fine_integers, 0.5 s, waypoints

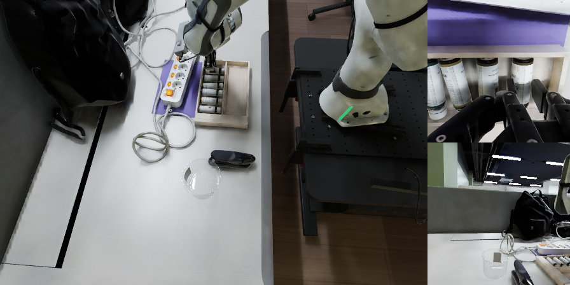R 446 -162 35, -12 -2 -99, -2 -100 2, 25. Camera 383 585 875, 4 -45 -89, -100 -7 -1
44587,-16220,3462,31125,-331,-1874,2533

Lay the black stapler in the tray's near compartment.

44685,-15125,8169,31188,1720,-1789,5820
